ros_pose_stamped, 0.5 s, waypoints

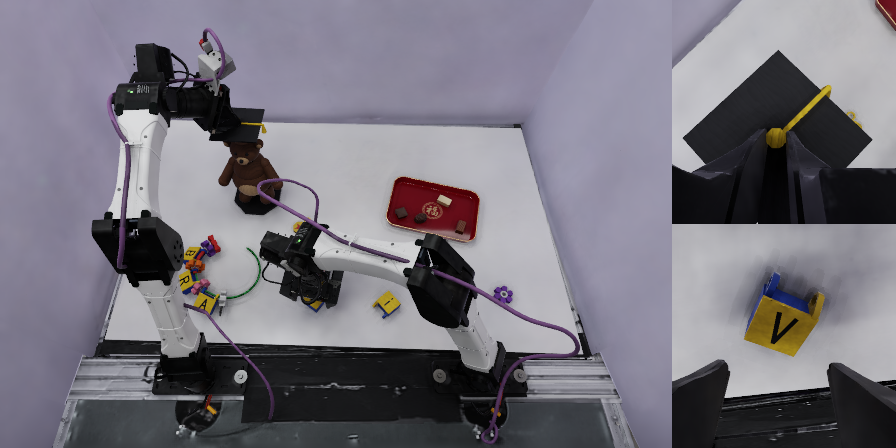R 165 64 56, 17 -4 -98, -22 -98 1, 69. L 485 229 305, 55 -66 -51, -76 -65 2, 13. Camera -172 12 949, 52 0 -86, -1 -100 0
right_pose: {position: {x: 0.1654, y: 0.0641, z: 0.0562}, orientation: {x: 0.990, y: -0.108, z: 0.089, w: 0.012}}
right_gripper: {position: 0.0694}
left_pose: {position: {x: 0.4850, y: 0.2292, z: 0.3054}, orientation: {x: 0.793, y: -0.358, z: 0.443, w: 0.215}}
left_gripper: {position: 0.0133}

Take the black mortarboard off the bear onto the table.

right_pose: {position: {x: 0.2435, y: -0.0441, z: 0.1184}, orientation: {x: 0.991, y: -0.083, z: 0.101, w: -0.038}}
right_gripper: {position: 0.0701}
left_pose: {position: {x: 0.4350, y: 0.1709, z: 0.3600}, orientation: {x: 0.793, y: -0.366, z: 0.442, w: 0.204}}
left_gripper: {position: 0.0000}
